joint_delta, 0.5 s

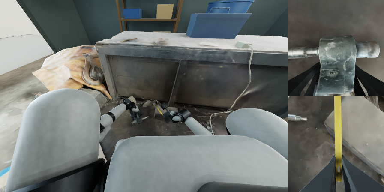R joints 14 38 -20 -128 14 60 -5, 429 -118 107, 44 28 -85, 54 -84 0, 10. L joints -16 25 -35 -78 -77 -41 -66, 461 126 41, -1 2 -100, -36 93 3, 56. Torso joints 19. Base. Camera 64 59 738, 70 -1 -71, -1 -100 0

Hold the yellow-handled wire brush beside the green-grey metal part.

R521516577491537523502490 L536448530487526665426459 B500500500
